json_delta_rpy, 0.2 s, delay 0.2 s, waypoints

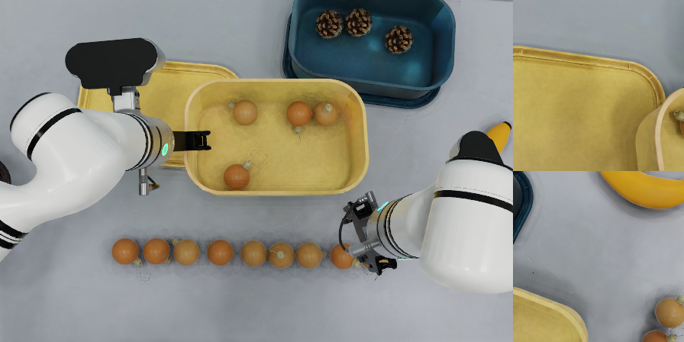R 267 -145 121, 10 3 -99, -92 -37 -11, 44. L 403 71 89, 30 -25 -92, -3 -97 25, 4. Camera 154 15 857, 26 -4 -96, -1 -100 4

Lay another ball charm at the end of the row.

{"right": {"position": {"x": 50.6, "y": 69.5, "z": 40.0}, "rotation": {"roll": -1.0, "pitch": -1.9, "yaw": 26.0}, "grip": 0.70}, "left": {"position": {"x": -0.1, "y": -0.3, "z": 0.0}, "grip": 0.00}}
